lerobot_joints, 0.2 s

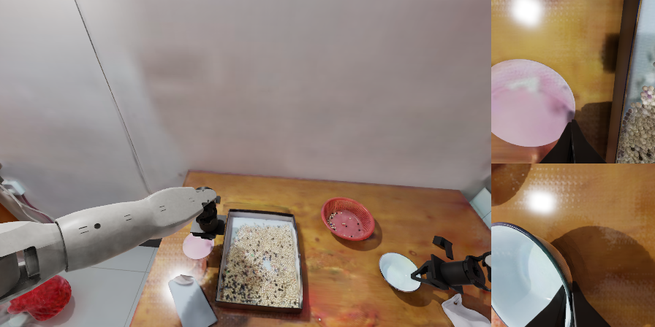R joints -4 -76 37 92 -114 -39 -7, 464 -456 44, 30 40 -86, -23 -85 -48, 5. L joints 63 42 -93 -85 133 40 -55, 593 165 50, 9 -1 -100, -8 -100 1, 0. Torso joints -256. Base. Camera 155 60 778, 74 -1 -67, -1 -100 1
{"right_j1.pos": -3.5, "right_j2.pos": -75.8, "right_j3.pos": 36.8, "right_j4.pos": 92.3, "right_j5.pos": -114.3, "right_j6.pos": -38.8, "right_j7.pos": -7.0, "right_grip.pos": 6, "left_j1.pos": 63.1, "left_j2.pos": 41.8, "left_j3.pos": -92.8, "left_j4.pos": -85.4, "left_j5.pos": 132.7, "left_j6.pos": 39.8, "left_j7.pos": -55.3, "left_grip.pos": 0, "t1.pos": -256.3, "forward.pos": 0.0, "left.pos": 0.0, "turn_left.pos": 0.0}

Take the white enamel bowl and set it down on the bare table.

{"right_j1.pos": -4.4, "right_j2.pos": -75.7, "right_j3.pos": 38.5, "right_j4.pos": 91.9, "right_j5.pos": -114.1, "right_j6.pos": -38.7, "right_j7.pos": -6.5, "right_grip.pos": 0, "left_j1.pos": 63.1, "left_j2.pos": 41.8, "left_j3.pos": -92.8, "left_j4.pos": -85.3, "left_j5.pos": 132.7, "left_j6.pos": 39.8, "left_j7.pos": -55.3, "left_grip.pos": 1, "t1.pos": -256.3, "forward.pos": -0.3, "left.pos": 0.0, "turn_left.pos": 0.0}
